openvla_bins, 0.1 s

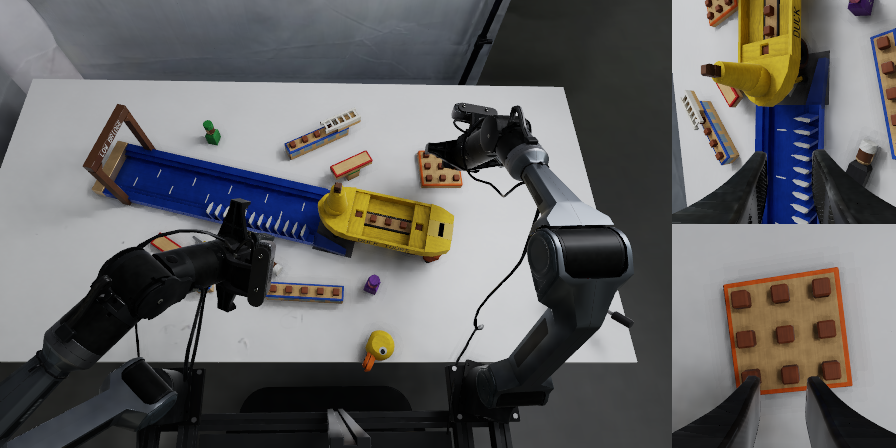R 253 -134 883, -10 6 99, 98 16 9, 25. L -113 37 639, 45 -13 88, -19 95 23, 25. Camera 851, 2 -38 -92

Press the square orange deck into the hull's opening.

128 128 130 128 131 122 64 128 128 128 128 128 128 62
